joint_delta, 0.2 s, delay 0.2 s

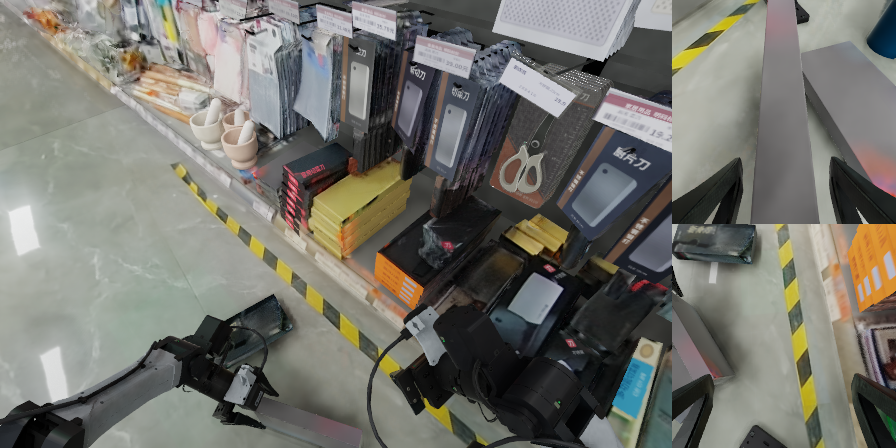R joints 36 47 70 -75 1 1, 160 -202 271, 52 34 -78, 55 -83 0, 98. L joints -25 85 45 -46 54 85, 156 87 94, -31 -75 -58, -93 38 0, 61. Camera -77 -56 886, 68 -4 -73, -8 -100 -2

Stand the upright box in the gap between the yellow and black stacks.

L492502482534492479498
